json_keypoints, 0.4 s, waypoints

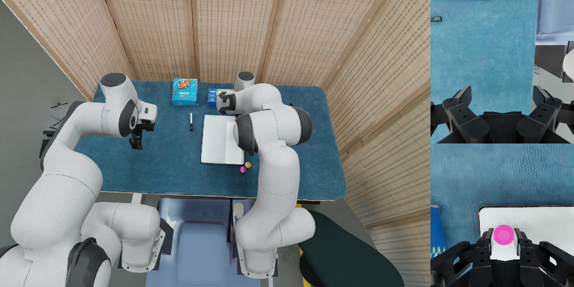R 615 -162 42, 0 0 -100, -100 1 0, 28. L 324 244 299, -1 0 -100, -100 -1 1, 85. Camera -119 -45 1124, 47 0 -88, 4 -100 2
{"right": {"points": [614.6, -162.6, 162.3, 638.6, -162.6, 42.4, 591.0, -161.9, 42.3]}, "left": {"points": [325.5, 244.4, 419.3, 271.9, 244.0, 299.8, 376.9, 244.8, 298.8]}}

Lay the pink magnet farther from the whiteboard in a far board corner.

{"right": {"points": [616.6, -163.1, 149.4, 627.1, -163.0, 29.4, 607.0, -162.6, 29.3]}}
